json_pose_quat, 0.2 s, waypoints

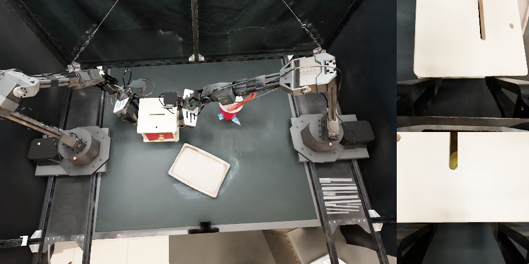R 110 84 53, 3 53 -85, 100 -3 2, 67. L 114 242 63, -38 -51 -77, -91 6 40, 67. Camera -305 9 926, 37 0 -93, -5 -100 -2
{"right": {"position": [0.110, 0.084, 0.053], "rotation": [0.187, -0.689, -0.670, -0.205], "gripper": 0.067}, "left": {"position": [0.114, 0.242, 0.063], "rotation": [0.333, 0.684, -0.648, 0.040], "gripper": 0.067}}

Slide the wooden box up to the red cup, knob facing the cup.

{"right": {"position": [0.146, 0.068, 0.063], "rotation": [0.219, -0.645, -0.705, -0.198]}, "left": {"position": [0.142, 0.204, 0.075], "rotation": [0.335, 0.727, -0.594, 0.084]}}
